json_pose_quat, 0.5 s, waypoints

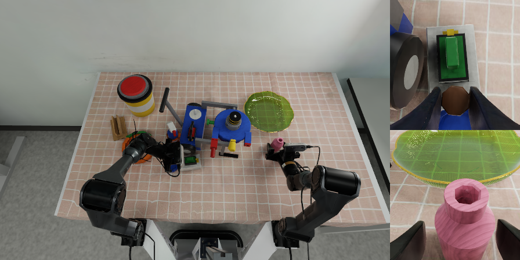R 357 -319 41, 88 5 -47, 6 -100 0, 66. L 276 127 72, 2 -52 -86, -100 -5 0, 25. Camera -42 36 947, 47 2 -88, 1 -100 -2
{"right": {"position": [0.357, -0.319, 0.041], "rotation": [0.016, -0.856, -0.026, -0.515], "gripper": 0.066}, "left": {"position": [0.276, 0.127, 0.072], "rotation": [0.187, 0.697, -0.665, 0.193], "gripper": 0.025}}

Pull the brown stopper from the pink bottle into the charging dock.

{"right": {"position": [0.328, -0.321, 0.055], "rotation": [0.017, -0.858, -0.027, -0.512], "gripper": 0.067}, "left": {"position": [0.277, 0.127, 0.064], "rotation": [0.186, 0.695, -0.667, 0.193], "gripper": 0.000}}
